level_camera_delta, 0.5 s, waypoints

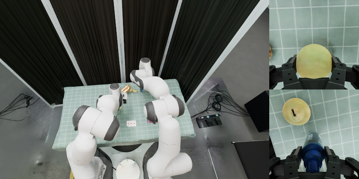R 96 1121 767, 0 100 -1, -10 -1 -99, 37. L -128 1190 575, 0 100 0, 7 0 -100, 52. Camera 1265, 2 84 54, 100 -2 0

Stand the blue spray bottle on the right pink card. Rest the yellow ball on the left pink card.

R518499440500500500463 L476500441500500500460
